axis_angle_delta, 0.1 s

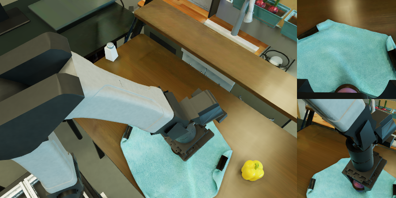R 287 -98 24, 40 -5 -91, -9 -100 1, 47. Camera 68 -212 619, 37 41 -83, 74 -67 0

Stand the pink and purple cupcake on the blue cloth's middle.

position: -0.1 0.2 0.1; rotation: 0.52 -0.85 0.08 0.9; gripper: 6.3
